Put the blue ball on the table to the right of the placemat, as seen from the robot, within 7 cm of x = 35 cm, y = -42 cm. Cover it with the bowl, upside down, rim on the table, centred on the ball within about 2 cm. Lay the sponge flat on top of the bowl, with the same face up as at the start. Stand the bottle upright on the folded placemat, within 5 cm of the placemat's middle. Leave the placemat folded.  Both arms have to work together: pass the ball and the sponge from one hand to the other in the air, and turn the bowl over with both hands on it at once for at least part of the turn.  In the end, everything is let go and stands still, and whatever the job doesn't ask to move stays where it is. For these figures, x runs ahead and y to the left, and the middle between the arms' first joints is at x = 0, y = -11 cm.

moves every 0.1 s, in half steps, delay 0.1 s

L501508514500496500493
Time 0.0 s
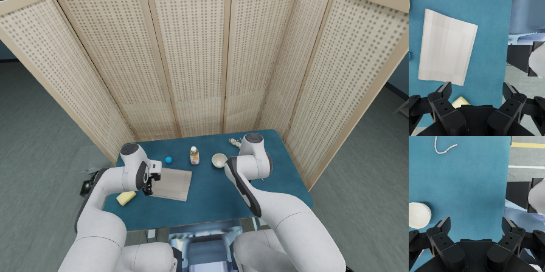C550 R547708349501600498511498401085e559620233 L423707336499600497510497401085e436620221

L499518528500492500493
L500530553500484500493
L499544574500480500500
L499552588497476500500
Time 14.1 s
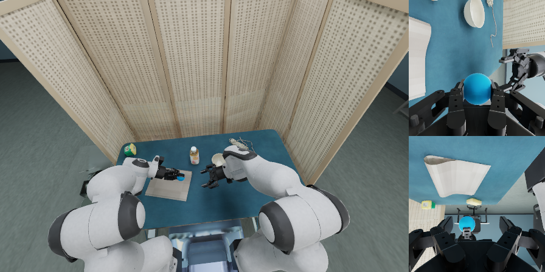C550 R488727354413548492509500400078e559613276 L460728358587550501550413498037e428614272

R475522517500500513500 L592494493497482472490
R481522515499500508500 L589500505498488481490
R488518514 L580502512500492490490
R494514512 L566504520502494496490
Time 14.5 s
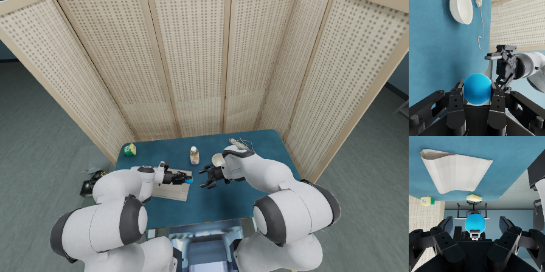C550 R485728355411544492509500400078e557613280 L473728354592538506538408504037e430614271

R494510512 L544506524504494499490
R496510511 L535506523
R494510509 L531508524
R496512508 L530508523
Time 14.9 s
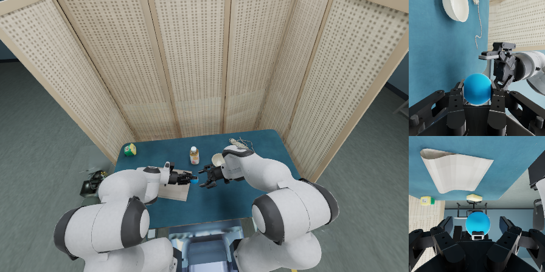C550 R484729355410543492509500400078e556614281 L480728354592537507537407504037e432614271

R498512507 L530508523
R498508504 L528508524
L528510524
L528510524
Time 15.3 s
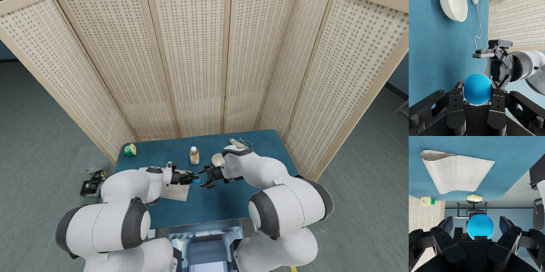C550 R484730356410543491509500400078e554614283 L483728354592538507538407504037e433614271

R500494497 L528510524
R500494497 L523510523
R500494497 L515510523
R500494497 L511510524
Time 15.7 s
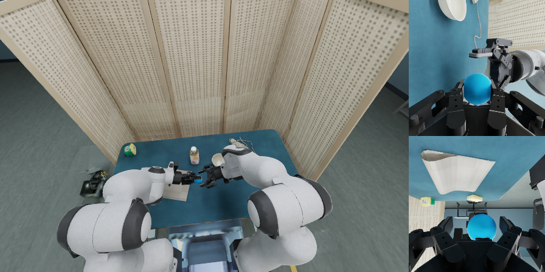C550 R484731357410543491510500400078e554614284 L486728354592538507538407503037e433614271

R500494497 L510510523
R500494497 L510510523
R500494497 L510510523
R500496497 L510508520
R500496497 L508506517
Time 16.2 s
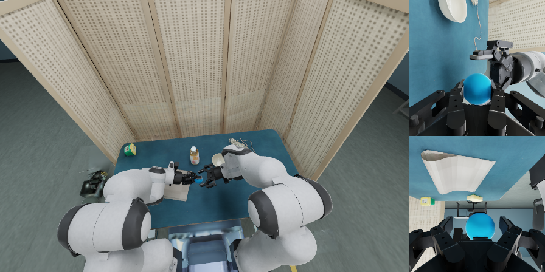C550 R484731357410543491510500400078e554614284 L486729355592538509538407503037e433614271

R500496497 L505502514
R500496497 L501500512
R500496497 L500498507
R502496496
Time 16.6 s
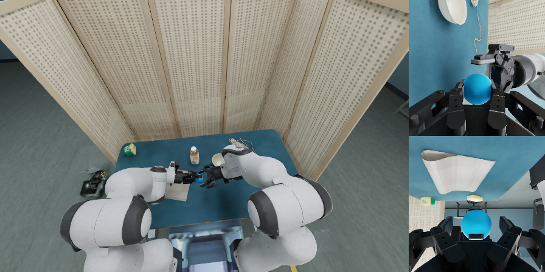C550 R484730357410543491509500400078e554614284 L487730357592537509537407504037e433615274

R502496496
R502498496
R502500496
R502502496
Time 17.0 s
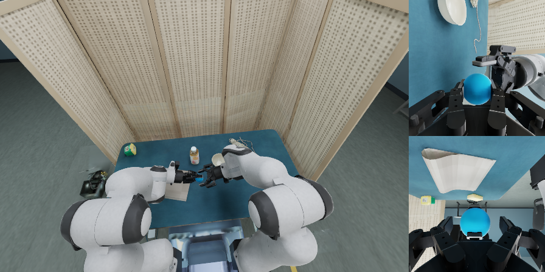C550 R484730357410543492509500400078e554614283 L487730357592537509537407503037e432615274

R502502496
hold
hold
hold
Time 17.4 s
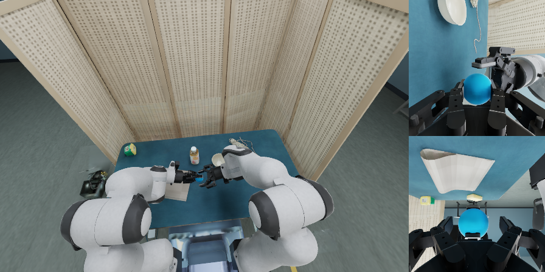C550 R484730356410542491510500400078e554614283 L487730357592537509537407503037e432615274

hold
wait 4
R501502502500500500460
R501502502500500500460
R501502502500500500460
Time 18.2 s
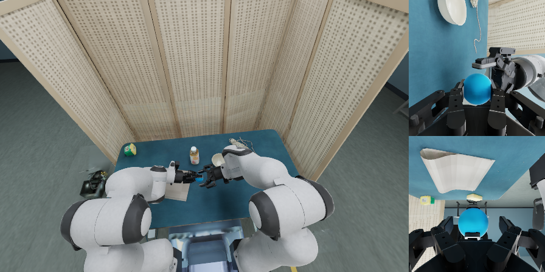C550 R484730356410542491510500400069e554614283 L487730357592537509537407503037e432615274

R501502502500500500460
R500502500500500500460
R498500497500498500463 L497494502
R498500497500498500463 L497494502
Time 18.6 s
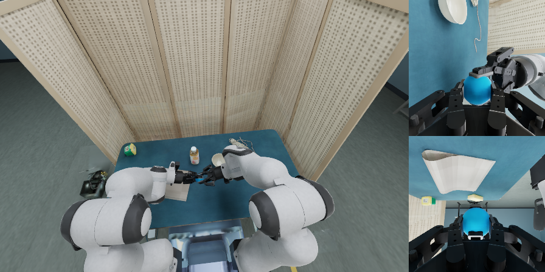C550 R484730357410543492509500400037e554614283 L487730357592537509537407504037e432615274

R498500497500498500463 L497496502
L498496501
R498502497 L498496501
R498502497
R498504497
R498504497
R498504497
R498504497
R499504498
R499504498
R499504498
R499504498
R499504498
R499504498
R499504498
R499504498
R499504498 L500498503497500500525
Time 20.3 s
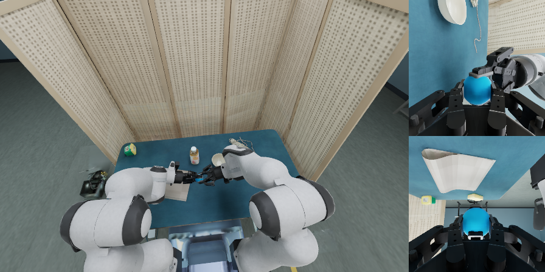C550 R484730357410542492509500400037e555614283 L487730357592537509537407503037e433615273

R499504498 L500498503497500500525
R499504498 L500498503499500498525
L500498503499500498519
R520496507 L485498497499502498506
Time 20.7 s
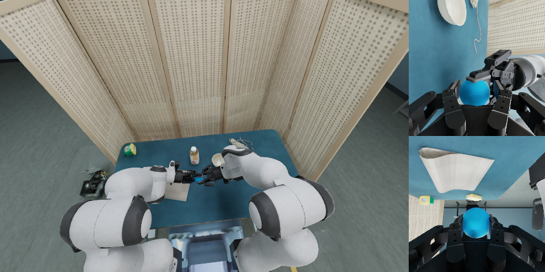C550 R483730355410542491510500401037e554614283 L487729358592537509537407503059e433615273

R537488512 L470496490
R564480514501504494490 L451486492503508508500
R585470519502506489490 L440478493509514516500
R597464519502506486490 L470480510514522525500
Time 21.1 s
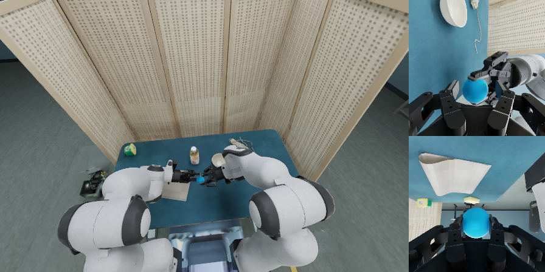C550 R487732355412546488513499401037e555614282 L482728358592539508539408502062e432614272

R600458519503508488490 L507488525519526531500
R599462518505510486490 L542502536521530534500
R598472513505510486490 L563520540522532539500
R596482507506508485490 L573530537522534539500
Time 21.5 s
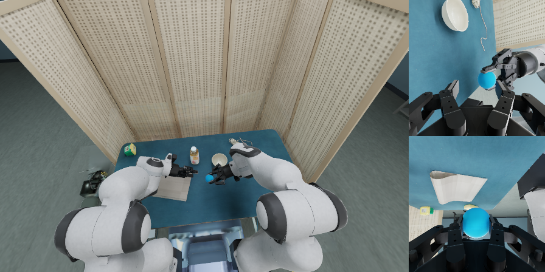C550 R502730357416553488513498401037e560613278 L480724362586552503552415488062e434614269

R596492505506508485490 L573536537522534539500
R595500503506510485490 L570544540521534537500
R594504501506510485490 L568550544521532537500
R594508501505510484490 L570554545519532535500
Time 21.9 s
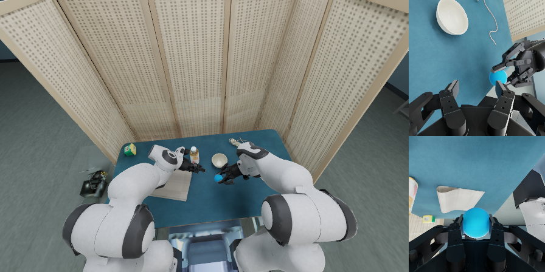C550 R515732357421561488513499401037e562613276 L489725367573569498565431469062e436614270

R591510501505508484490 L572556545519532535500
R590514502506508485490 L574556547518534534500
R588518503506508485490 L576556547518534534500
R586524505506508485490 L576558547520534533500
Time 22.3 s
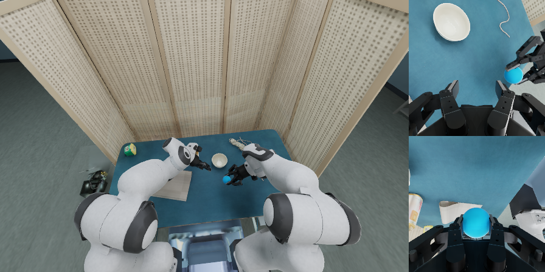C550 R529736357427568489513498401037e564613275 L497728372556583497572450452062e438615275

R586532505507508482490 L576560547520532533500
R586540505507506482490 L578562546519532531500
R585550503507504482490 L578562543519532531500
R584558504507504482490 L578564543519534531500
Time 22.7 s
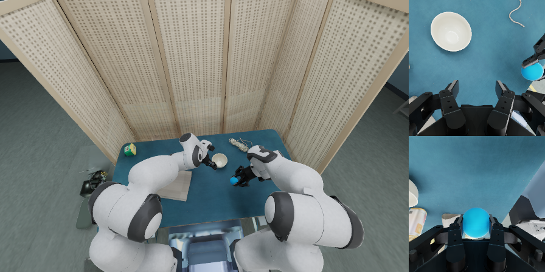C550 R540741356433574491511498401037e564613275 L506732378538592500571471436062e440618283

R585564506507502482490 L575566546519534531500
R584570504505502481490 L574570547520532533500
R581574504505500481490 L571574547518532534500
R575578506505500481490 L570578545518532534500
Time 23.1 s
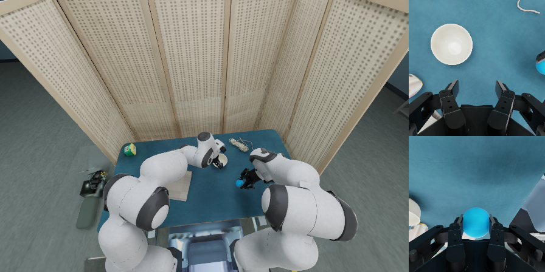C550 R550750356439579493510499400037e563614281 L514736384520598507564492423062e445622291

R570580507505500481490 L570582545518534534500
R560578512505502481490 L560586540515532533500
R548572516506504485490 L551584534513528530500
R537562519508504487490 L541578527508524527500
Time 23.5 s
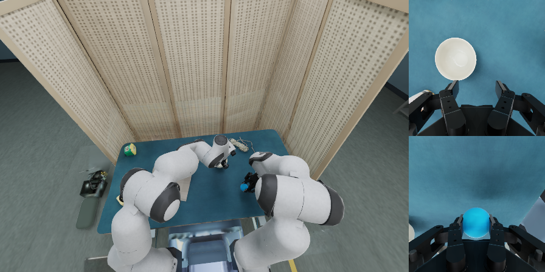C550 R559761354447585492511497401037e561616289 L522742390505598517552512415062e452628298

R525542523508504491490 L529564518505518519500
R518534527507504492490 L519560515502516516500
R512530529506504495490 L511558512502514516500
R512528529508504497490 L509558508501512514500
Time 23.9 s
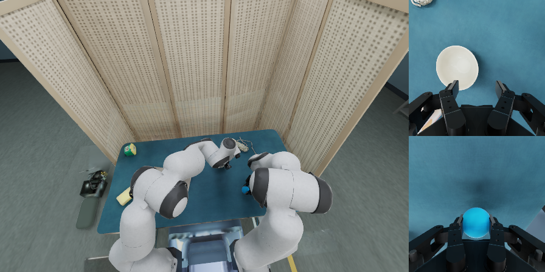C550 R561768353451587492511497401037e559618296 L526747393498598522543521412062e457632301

R512528529508504497490 L511558504501510514500
R513526528508504497490 L514558502501510512500
R515524526508504494490 L516558501501510512500
R515524526508504494490 L516556501501510512500
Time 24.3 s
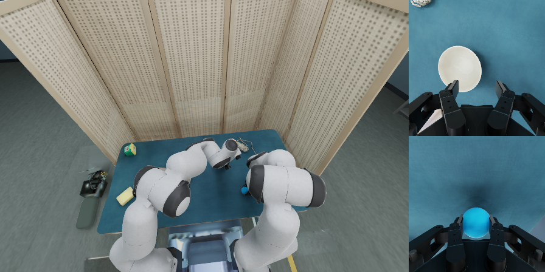C550 R561771353452587492511497401037e557619300 L525749395494597524540525412062e459634302

R513522528508504497490 L514556502500510510500
R512516526508504497490 L513550500499510508500
R513510528508504497490 L512546499498508507500
R513506528508504497490 L510544497498506507500
